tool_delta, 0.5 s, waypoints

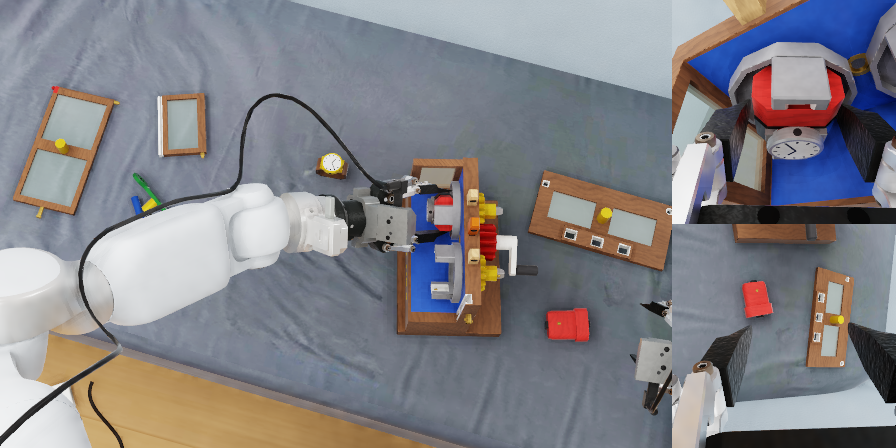R 366 1177 261, -28 83 49, 14 -47 87, 63. L 148 1280 450, 86 45 23, -3 50 -87, 54. Camera 1417, 0 95 32, 100 0 0

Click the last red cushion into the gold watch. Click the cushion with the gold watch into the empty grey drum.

R462434656539487499501 L477495446480489530499
